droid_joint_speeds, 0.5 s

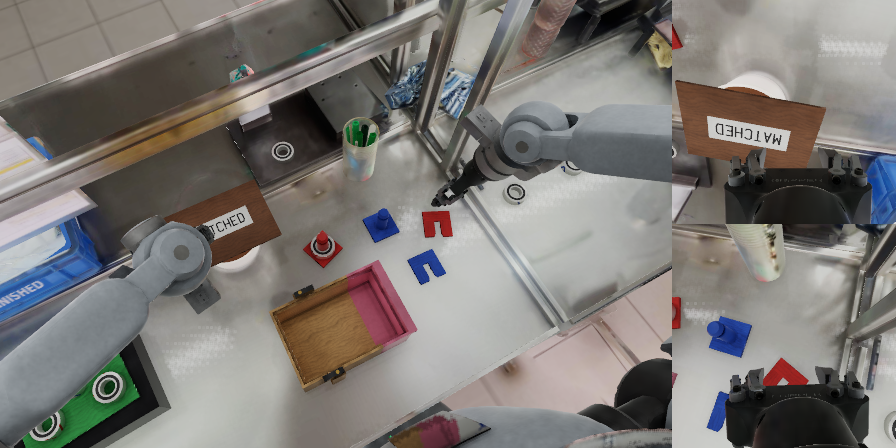R joints 43 24 -107 105 111 -41 14, 452 -311 99, 24 17 -96, 33 -94 -8, 63. L joints -20 -37 76 -109 38 -7 64, 539 202 148, 46 2 -89, -20 98 -8, 64. Camera 129 85 988, 37 -17 -91, -42 -91 0

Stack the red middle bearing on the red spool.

[0.44, 0.11, -0.79, -0.50, -0.17, 0.00, -0.66, 0.37, 0.03, 0.56, -0.10, -0.39, -0.10, 0.31, 0.39, 0.37]
